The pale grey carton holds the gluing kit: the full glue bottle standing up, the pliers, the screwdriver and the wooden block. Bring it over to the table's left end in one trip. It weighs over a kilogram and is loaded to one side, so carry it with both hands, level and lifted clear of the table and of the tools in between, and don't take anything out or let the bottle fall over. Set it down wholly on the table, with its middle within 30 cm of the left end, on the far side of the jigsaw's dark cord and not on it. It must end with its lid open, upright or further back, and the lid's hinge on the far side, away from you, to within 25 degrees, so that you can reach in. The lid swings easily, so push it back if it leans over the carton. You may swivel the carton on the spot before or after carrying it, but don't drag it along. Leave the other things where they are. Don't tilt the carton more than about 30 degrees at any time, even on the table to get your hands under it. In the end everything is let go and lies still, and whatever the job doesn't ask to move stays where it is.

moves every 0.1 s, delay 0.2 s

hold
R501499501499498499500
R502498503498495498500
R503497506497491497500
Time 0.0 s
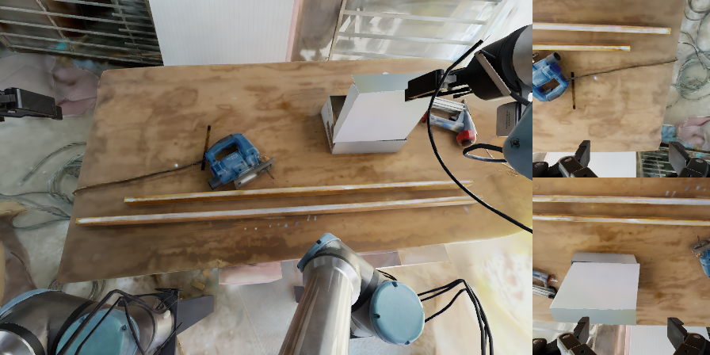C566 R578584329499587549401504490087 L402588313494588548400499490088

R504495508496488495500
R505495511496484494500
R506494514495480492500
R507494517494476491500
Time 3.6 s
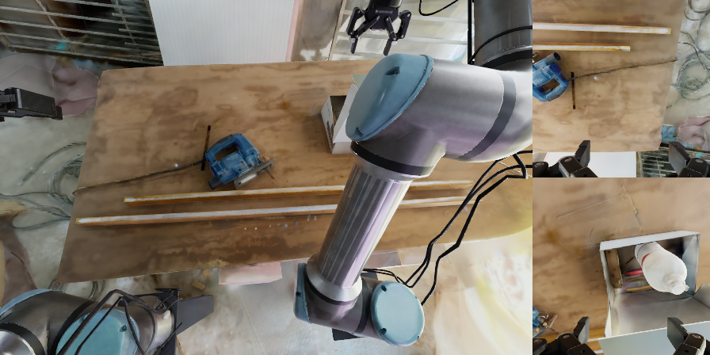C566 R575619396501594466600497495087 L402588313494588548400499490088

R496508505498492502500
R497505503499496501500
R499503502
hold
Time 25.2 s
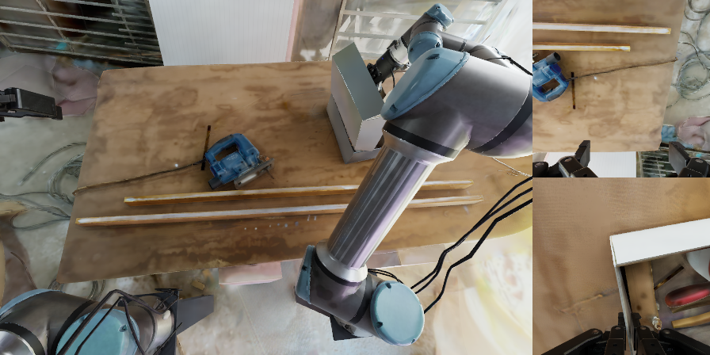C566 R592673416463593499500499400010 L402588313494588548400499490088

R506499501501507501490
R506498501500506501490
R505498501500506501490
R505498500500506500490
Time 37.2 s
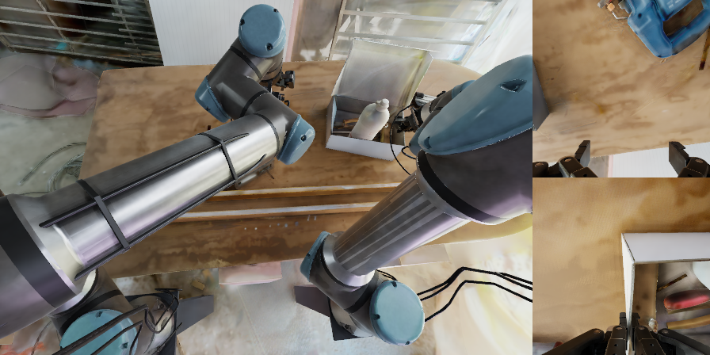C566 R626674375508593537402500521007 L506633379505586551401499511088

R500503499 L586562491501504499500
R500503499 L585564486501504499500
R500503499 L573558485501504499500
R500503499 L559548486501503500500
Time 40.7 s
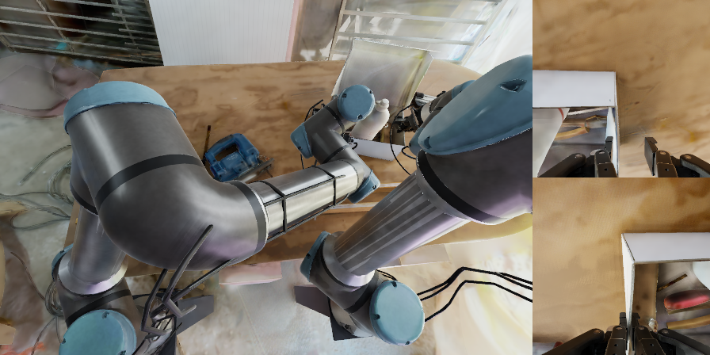C566 R626674375508593537402500521007 L559665377510585552402500518040

R500503499 L510513503
R500503499 L508511503
R500503499 L506511502
R500503499 L505511502
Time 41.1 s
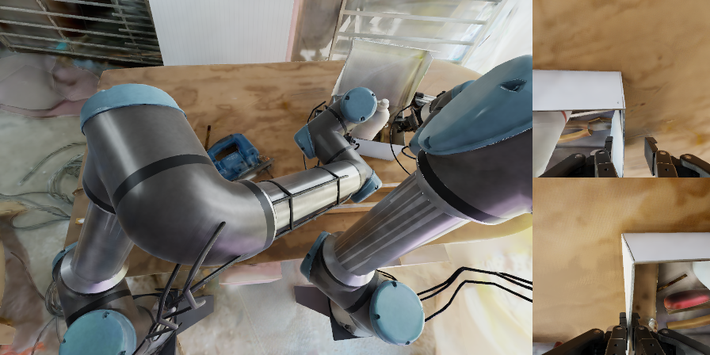C566 R626674375508593537402500521007 L561668378509585552402500518040

R500503499 L503511502
R500503499 L503511502
R500503499 L502510502
R500503499 L502510501
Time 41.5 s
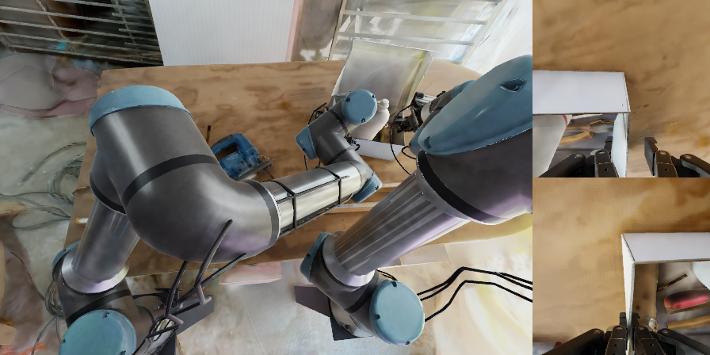C566 R626674375508593537402500521007 L562670379509585552402500518040

R500503499 L502509501
R500503499 L501509501
R500503499 L501508501
R500503499 L501508501
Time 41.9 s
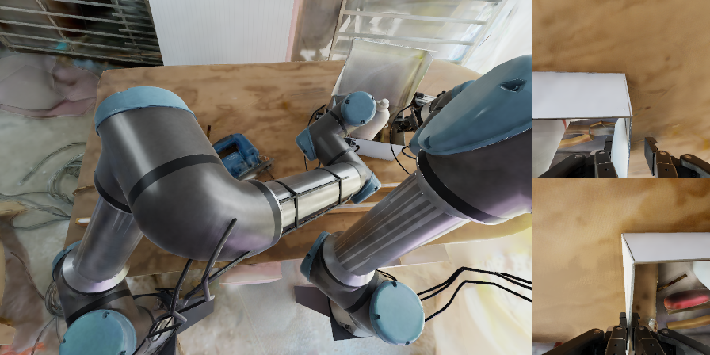C566 R626674375508593537402500521007 L563671379510585552402500518040

R500503499 L501507502
R500503499 L501507502
R500503499 L501507502
R500503499 L501507501
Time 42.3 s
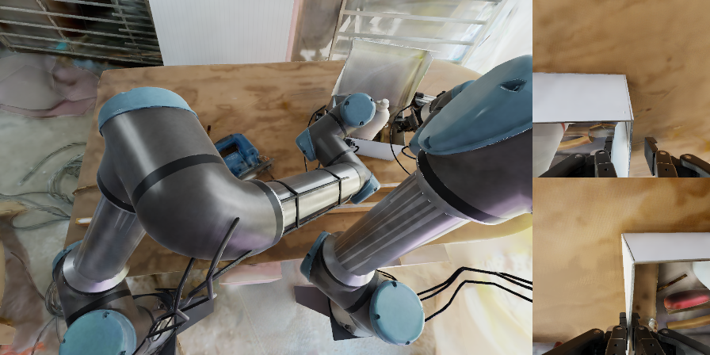C566 R626674375508593537402500521007 L563673379510585552402500518040

R500503499 L501507501
R500503499 L501507501
R500503499 L501507501
R500503499 L501507501
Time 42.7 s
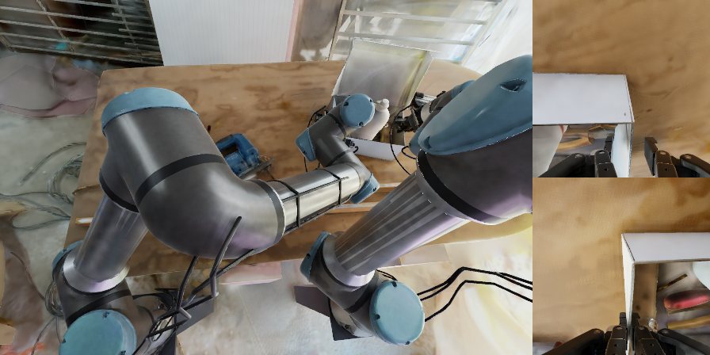C566 R626674375508593537402500521007 L563674379509585552402500518040

R500503499 L501506501
R500503499 L501505501
R500503499 L501504500
R500503499 L501504500
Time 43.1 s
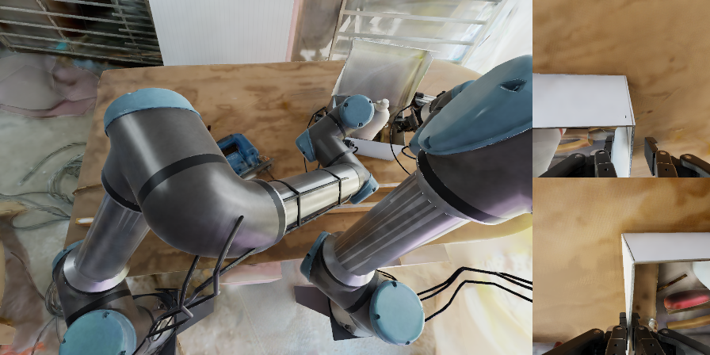C566 R626674375508593537402500521007 L563675380509585552402500518040

R500503499 L501503500
R500503499 L501502500
R500503499
R500503499
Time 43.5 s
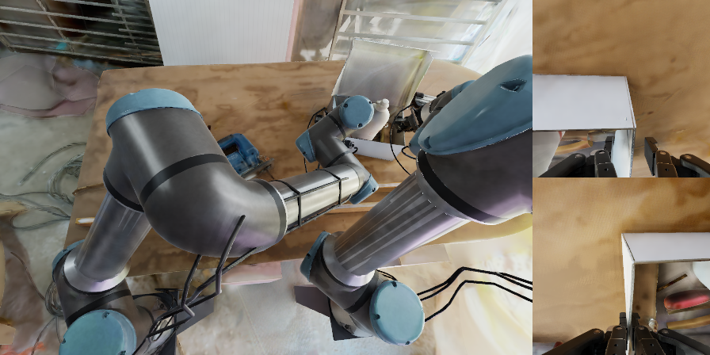C566 R626674375508593537402500521007 L563675380509585552402500518040

R500503499
R500503499
R500503499
R500503499
R500503499
R500503499
R500503499 L499500500500500500461
R500503499 L499500500500500500461
R500503499 L499500500500500500461
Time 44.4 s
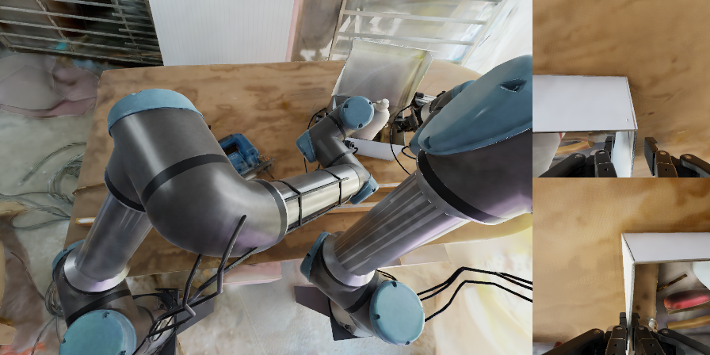C566 R626674375508593537402500521007 L563676380509585552402500518040

R500503499
R500503499 L500499500500500500468
R500503499 L500499500500500500483
R500503499 L501499500500500500495
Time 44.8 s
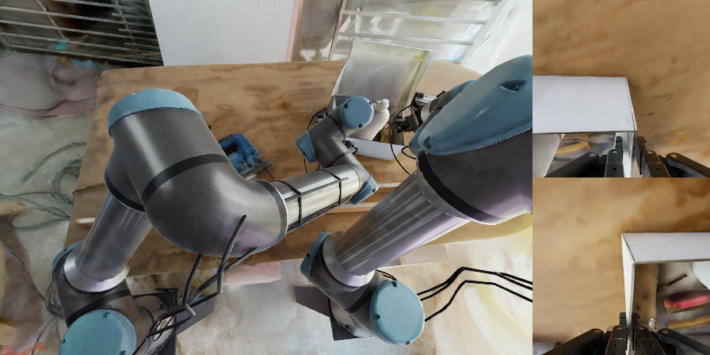C566 R626674375508593537402500521007 L563676380509585552402500518012

R500503499 L501499500500500500495
R500503499 L501499500500500500495
R500503499
R500503499
R500503499
R500503499
R500499499 L501495500
R500495499 L501491500
R498489499 L499486500
R496484499 L497481500
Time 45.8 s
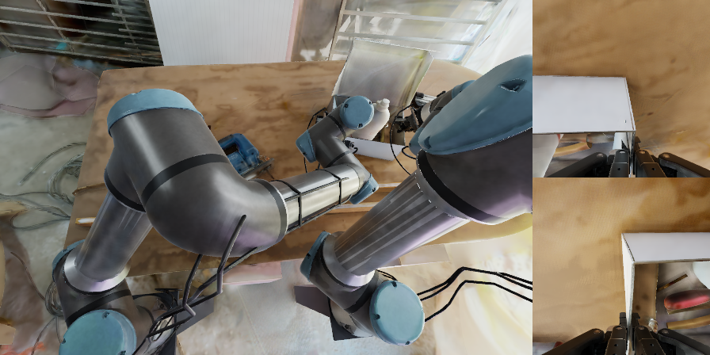C566 R626674375508593537402500521007 L563676380509585552402499518005

R494478500 L495478500
R493476501 L494476500
R492475501 L493476500
R492475501 L492476500
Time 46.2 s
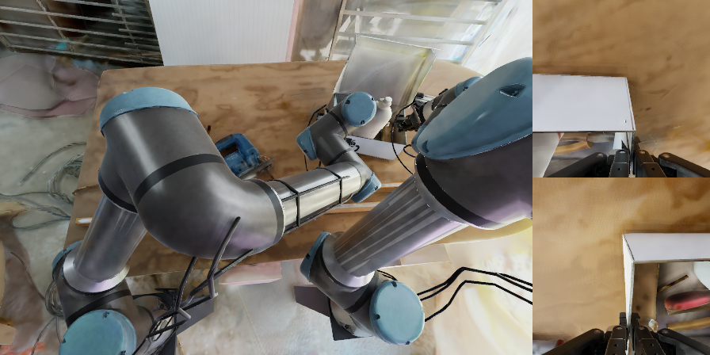C566 R626671375508593536402500521007 L563672379509585552402499518005

R490476501 L490478499
R488477501500499500493 L488479499
R486478501 L486480499
R485479501 L485480499500499500496
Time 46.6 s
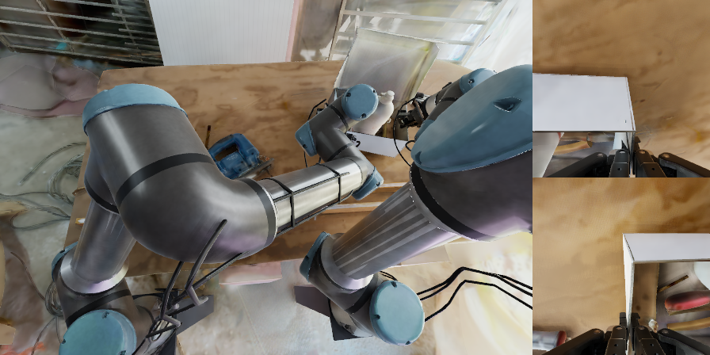C566 R624665375507593536402500521007 L561666379509585552402499518005

R484479501 L484481499
R484480501 L484481499
R483480501 L483482499
R483480501501499500493 L483482499
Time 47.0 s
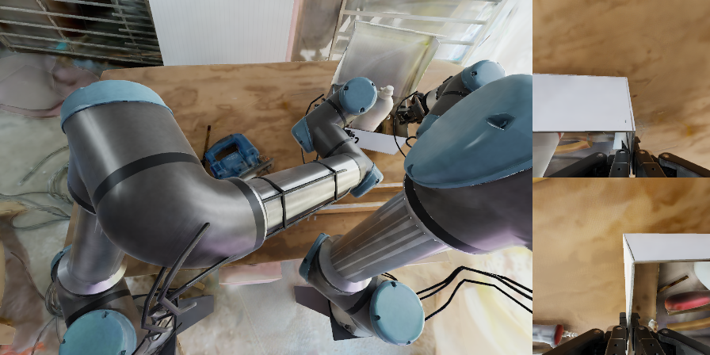C566 R621661374507593536402500520007 L558661379509585552402499517005

R482480502 L482482499
R482481502 L482483498500499500496
R482481502 L482483498
R482481501 L482484498
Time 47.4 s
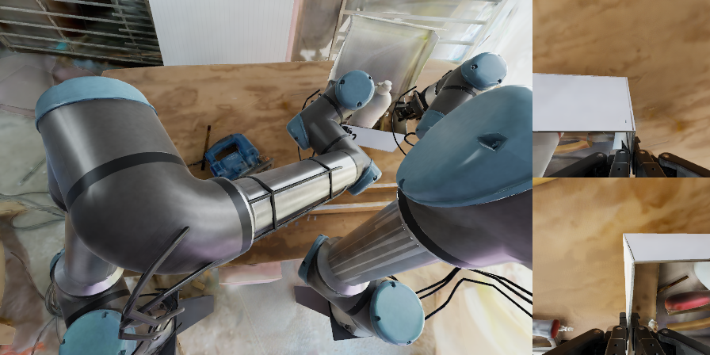C566 R617656374507593536402500520007 L554657379508585552401499517005

R482481501501499499493 L482484498
R482481501 L482484498
R482481501 L481483498500499499496
R482481501 L481483498
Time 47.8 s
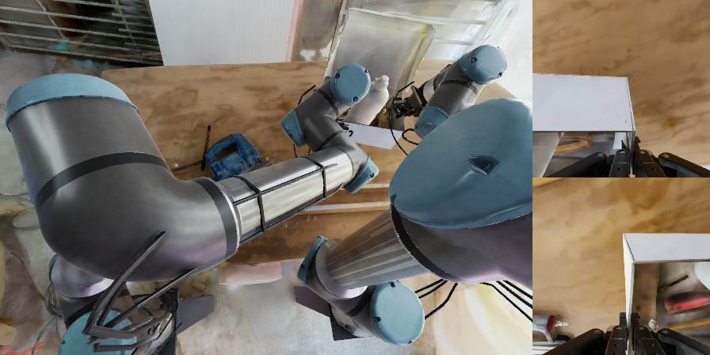C566 R613652374507593536402500519007 L550653378508585552401499516005

R481481501 L481483499
R482481501500499500493 L482484499
R486485501 L486488499
R491489501 L490492500
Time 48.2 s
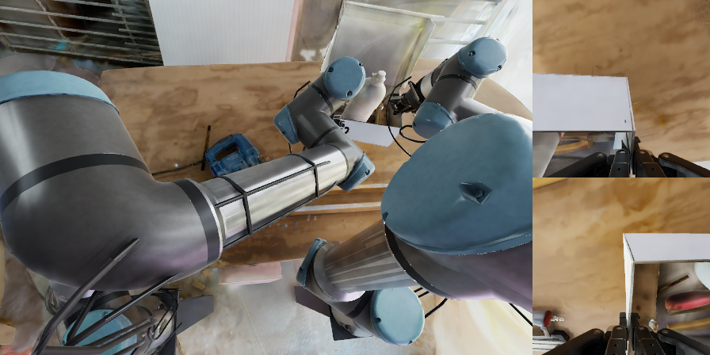C566 R609648374507593537402500518007 L545649378508585552401500515005

R494493501 L494496500
R497496501 L497498500
R498497501 L498500500
R499498501
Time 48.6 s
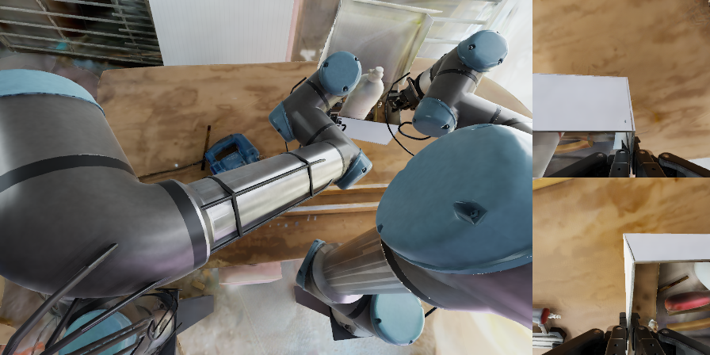C566 R606646374506593536402500517007 L543646377508585553401500515005

R499498501
R499498501
R500498501
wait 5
R494500501 L494499500500499501496
R488499500 L488498499
R482499500 L482497498
R479498500500499500493 L478497498
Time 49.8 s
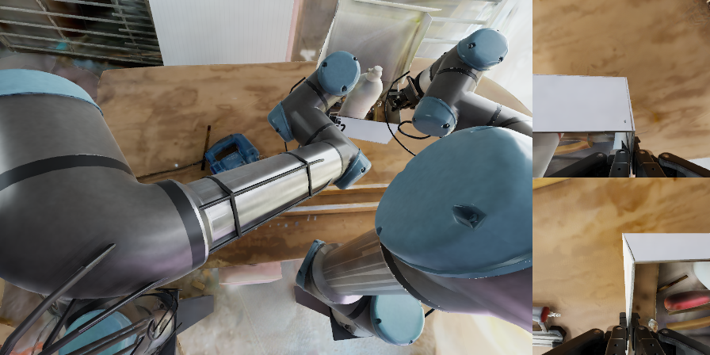C566 R605645375506593537402500517007 L542646377508585552401500515005

R477499499 L476497498500498500496
R476498499 L476497498
R475498499 L475497498
R475498499500499500493 L475497498
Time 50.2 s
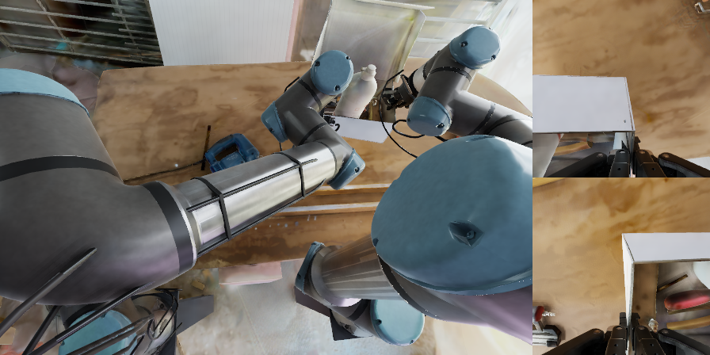C566 R601644375506593537401500517007 L537645377507585553401500514005

R475499499 L475497497
R475499499499498500493 L475497497
R475499499 L475497497500499500496
R475499499 L475497497
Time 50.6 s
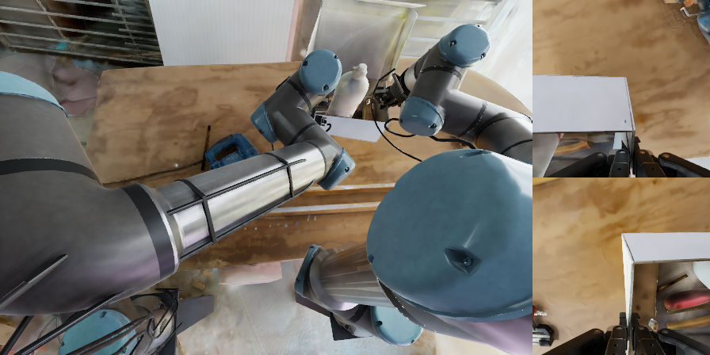C566 R595643375506593537401500516007 L532645376507585553401500513005

R475500499 L475497498
R475499499 L475497498500498500496
R475499499500499500493 L475497498
R476500498 L475498498
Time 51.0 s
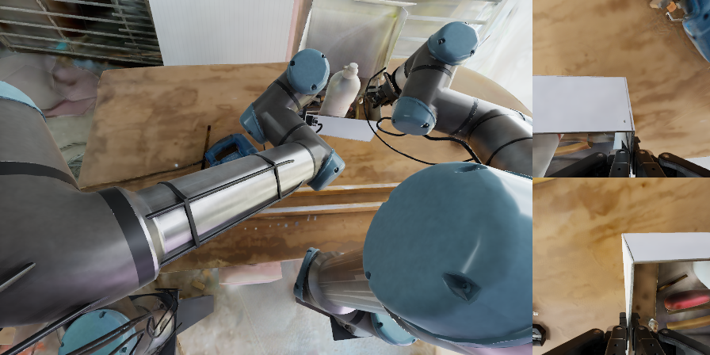C566 R589643375506593537401500515007 L526644376507585553401500512005

R476500498 L475498498
R475500499500498500493 L475498498
R475500499 L475498498500498500496
R475501499 L475499498
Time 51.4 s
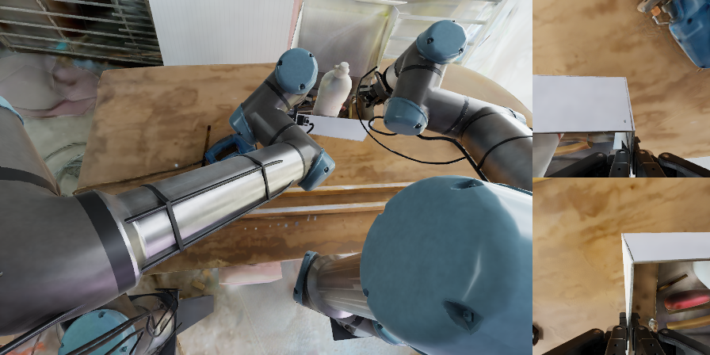C566 R583642375505593537401500514007 L520644375506585553401500511005

R475501499 L475499498
R475501499 L475499498
R475501499499499500493 L475499497
R475501499 L475499497
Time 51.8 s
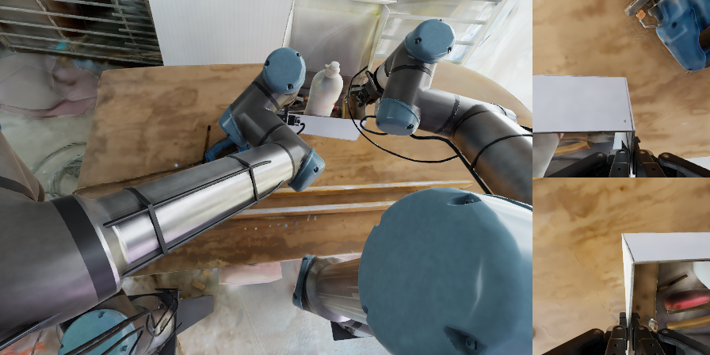C566 R577642375505593537401500513007 L514643374505585553401500510005

R476501499499498500493 L475499497500499500496
R476501499 L475499498
R476501499 L475499498
R475501499 L475499498500498500496
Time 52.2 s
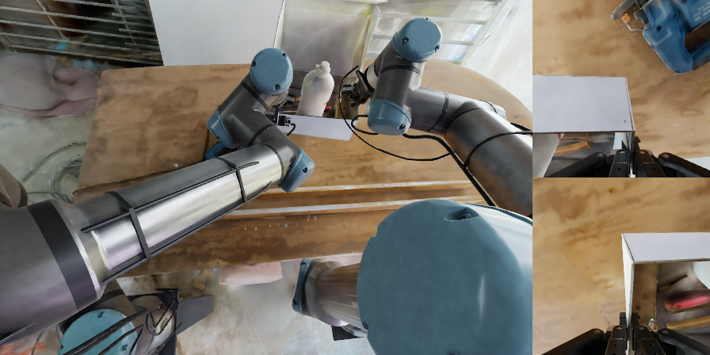C566 R571642375505593537401500512007 L508643374505585553400500510005

R475501500 L475500498
R475501500500499500493 L475500498
R475502500 L475500498
R476502500 L475500497
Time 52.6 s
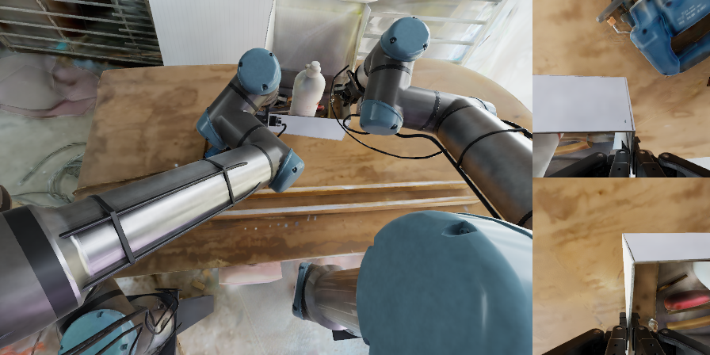C566 R565642375504593537401500511007 L502643373505585553400500508005

R476501500500498500493 L475500497500499500496
R476501500 L475500497
R476501500 L475500497500498500496
R475501500 L475500498
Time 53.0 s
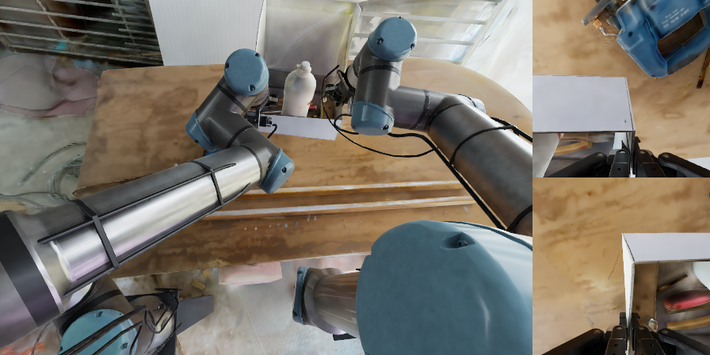C566 R559642375504593537401500510007 L496643372504585553400500508005

R475501500 L475500498
R475501500500499500493 L475500498
R475501500 L475500498
R476501500 L475500498500499500496
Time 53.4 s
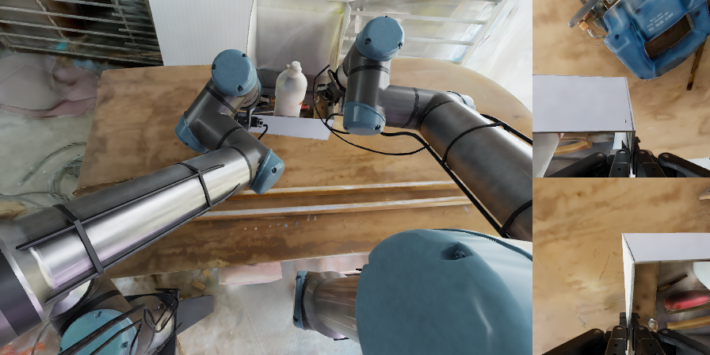C566 R553642375503593537400500509007 L490643372504585553400500506005

R476501500500498500493 L475500497
R476501500 L475500497500498500496
R476501500 L475500497
R475502500 L475500498
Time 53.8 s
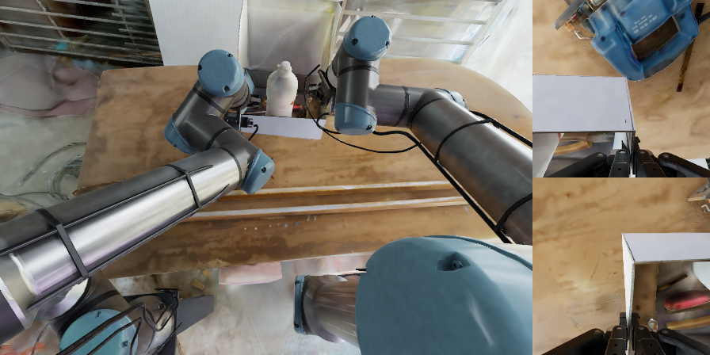C566 R547642375503593538400500508007 L484643371503585553400500506005

R475502500 L475500498
R475502500499499500493 L475500498
R475501500 L475500498500499500496
R476501500499498500493 L476500497
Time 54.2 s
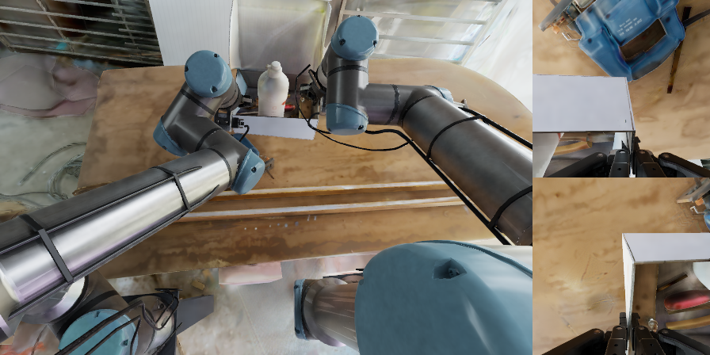C566 R541642375503593538400500507007 L478643371503585553400500504005

R476501500 L475500497500498500496
R476502500 L475500497
R476502500 L475500498
R475502500 L475500498
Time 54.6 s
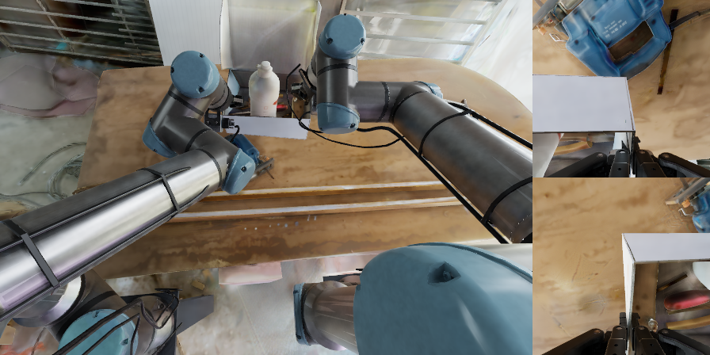C566 R535642375502593537400500506007 L472643370502585553400500504005

R475502500500499499493 L475500498
R475501500 L475500498500499501496
R476501500 L475500497
R476501500500498500493 L476500497500498500496
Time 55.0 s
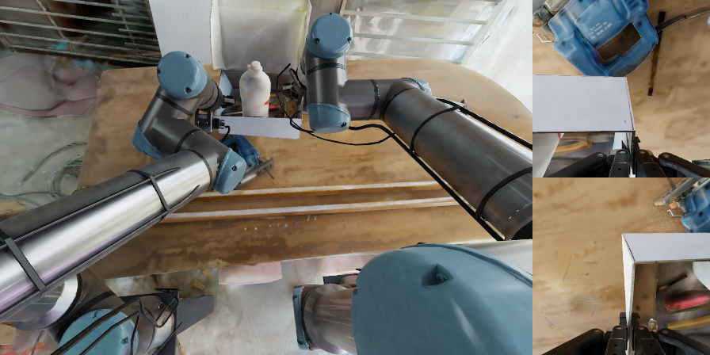C566 R529642375502593537400500506007 L466643369502585553400500503005

R476501500 L475500497
R476502500 L475501497
R475502500 L475500498
R475502500 L475500498
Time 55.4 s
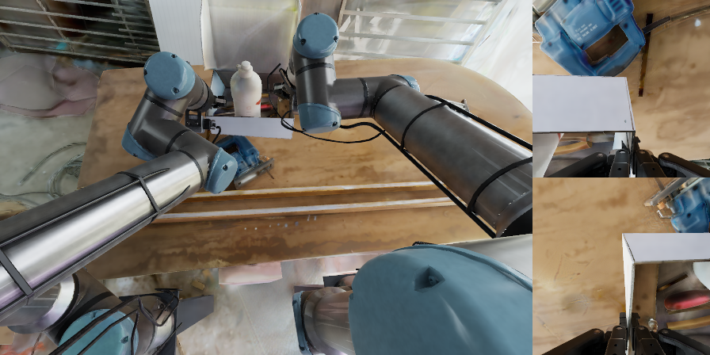C566 R523642375502593538400500504007 L460643369501585553400500501005

R475502500499499500493 L475500498500499500496
R476501500 L475500498
R476501500 L475500497500498500496
R476501500500498499493 L475500497
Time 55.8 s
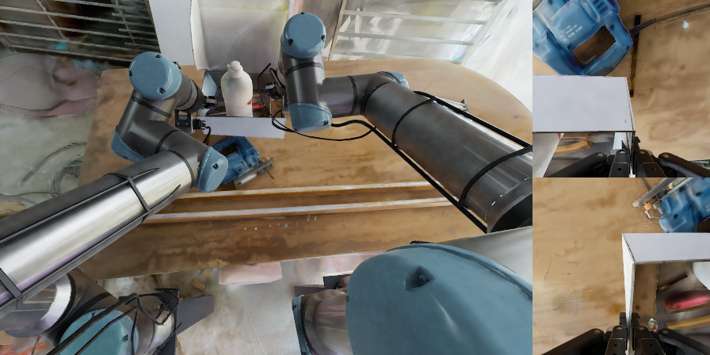C566 R517642375501593538400500504007 L454643368501585553400500501005

R476502500 L475500497
R476502500 L475501498
R475502500 L475500498
R475502500 L475500498500499501496
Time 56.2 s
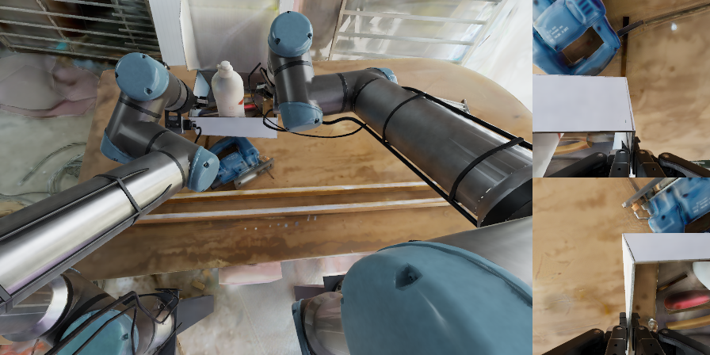C566 R511642375501593538400500502007 L448643367500585553400500499005

R475501500499499500493 L475500498
R476502500 L475500497500498501496
R476501500 L475501497
R476501500500498500493 L476501497
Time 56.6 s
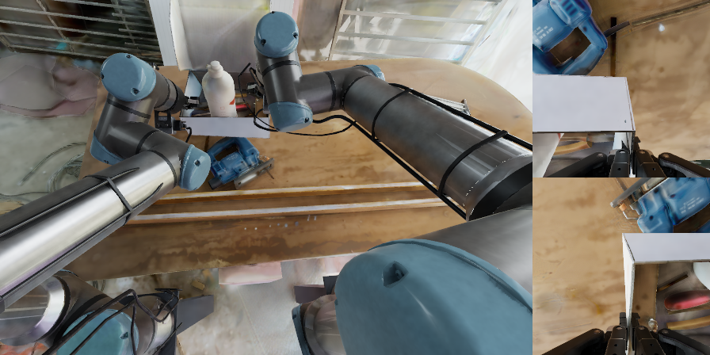C566 R505642375501593538400500502007 L442643367499585553400500499005

R476501500 L475501497
R476501500 L475501498
R475501500 L475501498500499500496
R475501501 L475500498
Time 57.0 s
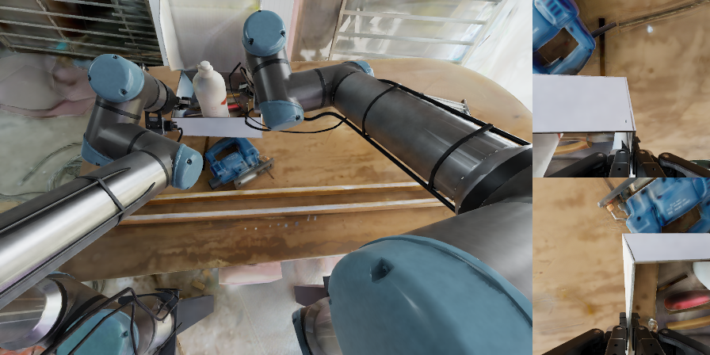C566 R499642374500593538400500500007 L437643366498585553400500497005

R475502501499499500493 L475501497499498500496
R475502500 L475500497
R476502500 L475501497
R476502500500498500493 L475501497
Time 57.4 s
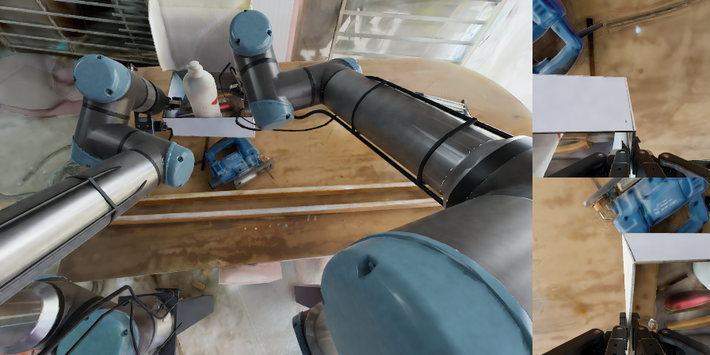C566 R493642375500593538400500500007 L431643366498585553400500497005

R476501500 L475501497
R475501500 L475501497500499500496
R475501500 L475500497
R475501500 L475501497
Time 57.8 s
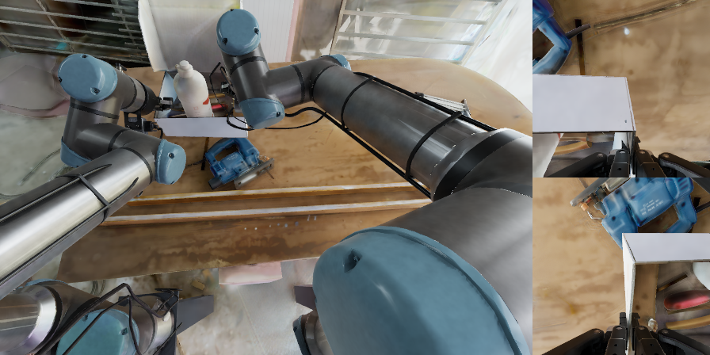C566 R487642374499593537400500498007 L425643365498585553400500496005

R476501500499499499493 L475501497500498500496
R476501501 L476501497
R476502501 L476501498
R476502501500499500493 L475500498
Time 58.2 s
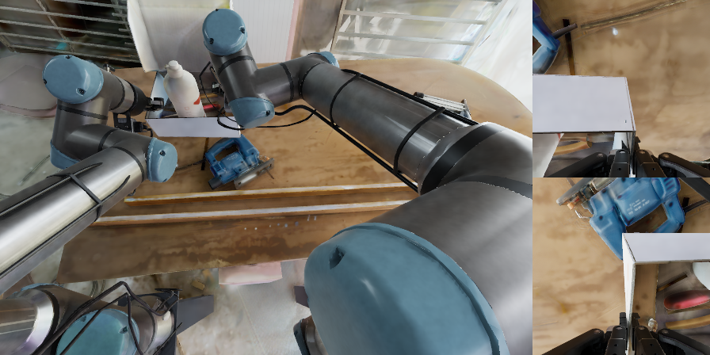C566 R481642374499593538400500498007 L419643364497585553400500495005

R475502500 L475500498
R475502500500498500493 L475500498500499500496
R476501500 L475501498
R476501500 L475501498
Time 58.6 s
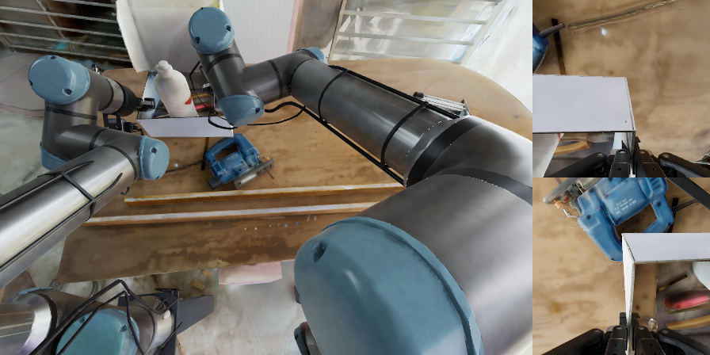C566 R475642375499593537400500497007 L413643364497585553400500494005

R476501500 L476501498500498500496
R476502500 L475501498
R476502500500499499493 L475501498
R475502500 L475501498
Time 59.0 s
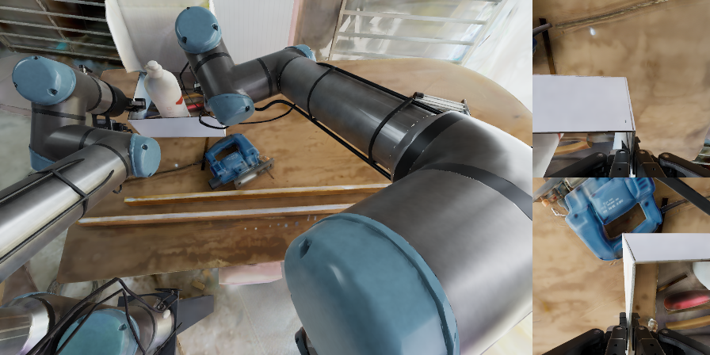C566 R469642374498593537400500495007 L407643363496585553400500493005

R476502500 L475501498
R476502501500498500493 L475501498500499500496
R476502501 L476501498
R476502501 L476501498499498500496
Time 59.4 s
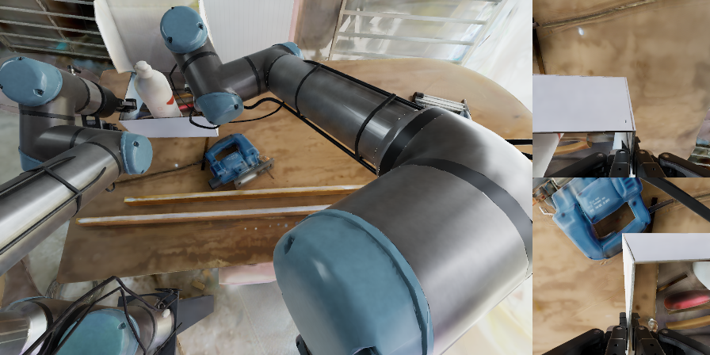C566 R463642374498593538400500495007 L401643362496585553400500492005

R476502500 L475501498
R475502500 L475502498
R475502500499499499493 L475502498
R475502500 L475502498
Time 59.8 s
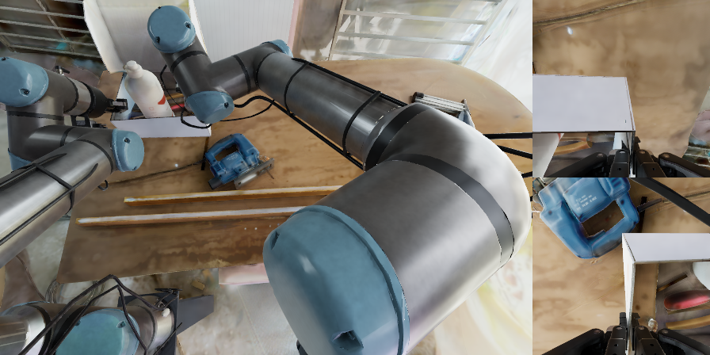C566 R457642374497593538400500493007 L395643362495585553400500491005

R481502500 L481502499
R482504500 L482504499500499500496
R482506500500499500493 L482506499
R481508501 L480507499
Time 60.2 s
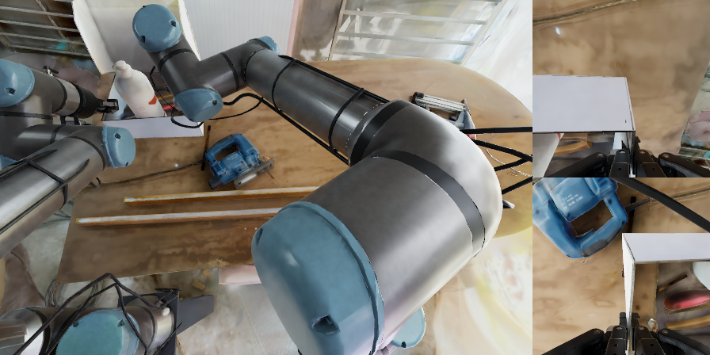C566 R452642374497593537400500493007 L390643361495585553401500490005

R479509500 L479508498
R478510501500498500493 L478509498500498500496
R477510501 L477510498
R477510501 L477510498
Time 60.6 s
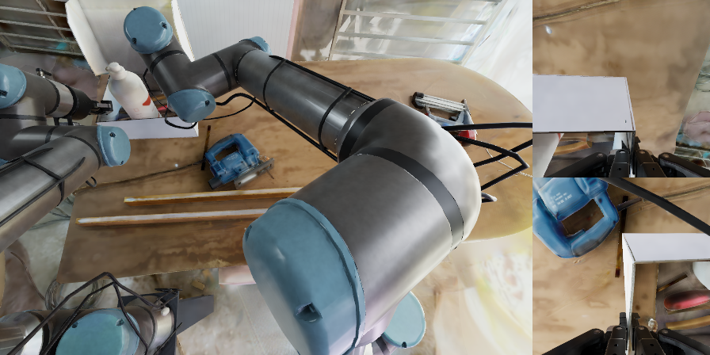C566 R447643374497593537400500492007 L385644361494585553401500489005

R477510500 L477510498
R480514500 L480513498
R483516500 L482516499
R485519500 L485519499
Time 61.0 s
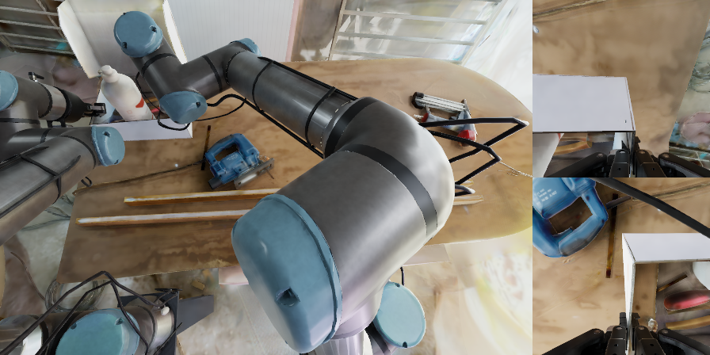C566 R441645374496593537400500491007 L380646360494585553401500488005

R487521500 L486521499
R487523500500499499493 L487523498499499500496
R487523501 L487523498
R488523501 L487523498
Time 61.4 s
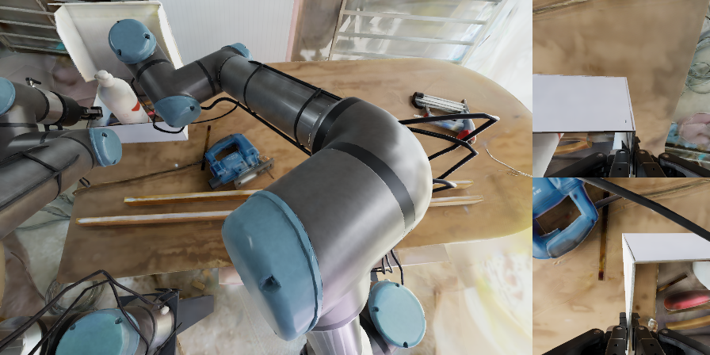C566 R438649374496593537400500491007 L376650360494585553401500488005

R488523501 L488523499
R489524501 L489524499
R491524500 L490525499
R492525500 L492525499
